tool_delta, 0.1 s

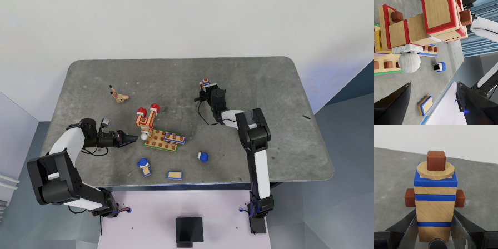R 98 857 686, -30 31 91, 95 1 31, 31. L -215 778 352, 91 35 20, 39 -89 -21, 53. Camera 918, 0 88 48, 100 0 0

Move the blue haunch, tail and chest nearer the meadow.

R505485471505504498469 L482507512504487516501
